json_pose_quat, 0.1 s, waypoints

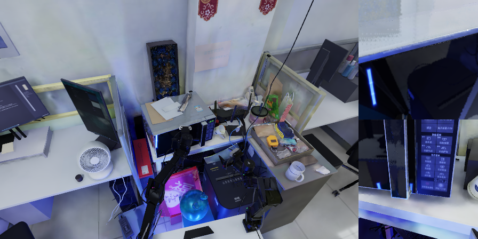R 393 -274 125, 91 41 -4, 41 -91 -1, 87. L 537 -36 212, 93 -20 -30, -21 -98 0, 3. Camera -280 175 1167, 70 -15 -70, -20 -98 0
{"right": {"position": [0.393, -0.274, 0.125], "rotation": [0.149, -0.706, -0.150, -0.676], "gripper": 0.087}, "left": {"position": [0.537, -0.036, 0.212], "rotation": [0.062, 0.800, -0.088, 0.590], "gripper": 0.003}}

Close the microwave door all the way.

{"right": {"position": [0.393, -0.275, 0.124], "rotation": [0.148, -0.707, -0.149, -0.675], "gripper": 0.088}, "left": {"position": [0.541, -0.025, 0.216], "rotation": [0.052, 0.796, -0.073, 0.598], "gripper": 0.002}}
